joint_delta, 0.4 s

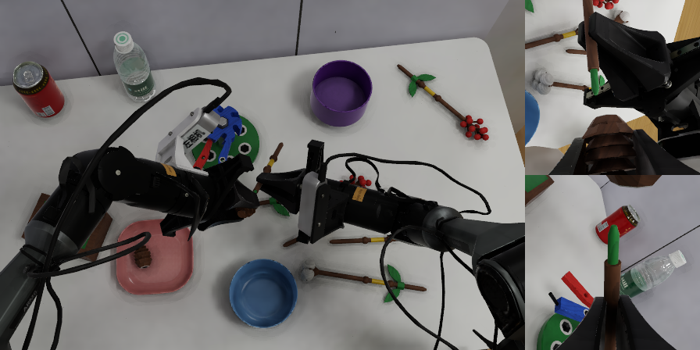R joints 18 100 -34 -53 -60 -30, 316 -41 186, 44 87 -21, 64 -15 75, 7. L joints -31 93 -75 -41 59 -31, 263 -2 252, 0 -67 -74, 27 -71 65, 28. Camera 17 -1 1018, 35 -4 -94, -12 -99 0

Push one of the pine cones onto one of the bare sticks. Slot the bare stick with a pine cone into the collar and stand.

R500500500500501501493 L517528501462512554472
